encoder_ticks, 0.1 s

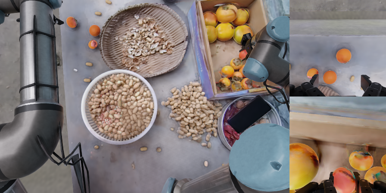R joints 55 -61 100 -139 -97 -133, 592 -499 46, 6 -20 -98, -99 -14 -3, 38. L joints 92 -38 47 -97 -117 94, 812 252 126, -2 -45 -89, 100 -2 -1, 81. Camera 354 39 884, 13 -9 -99, -13 -99 7
2679,1355,3191,467,940,537,38,3098,1619,2584,943,717,3118,81

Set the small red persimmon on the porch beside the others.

2687,1269,3138,611,941,552,0,3093,1540,2632,993,650,3143,82
